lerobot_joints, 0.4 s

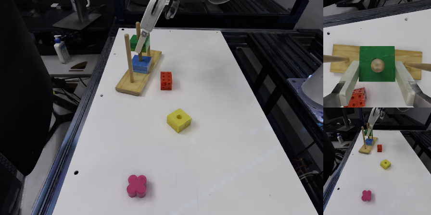R joints -52 24 35 -127 -49 168 80, 618 -141 117, 40 -9 -91, -19 -98 1, 59. Camera 563 449 416, -2 -69 -72, -100 1 3
{"j1.pos": -52.5, "j2.pos": 23.9, "j3.pos": 35.1, "j4.pos": -127.4, "j5.pos": -48.7, "j6.pos": 168.2, "j7.pos": 80.3, "grip.pos": 77}

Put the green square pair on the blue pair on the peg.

{"j1.pos": -44.4, "j2.pos": 28.4, "j3.pos": 26.3, "j4.pos": -124.6, "j5.pos": -54.2, "j6.pos": 172.1, "j7.pos": 86.2, "grip.pos": 25}
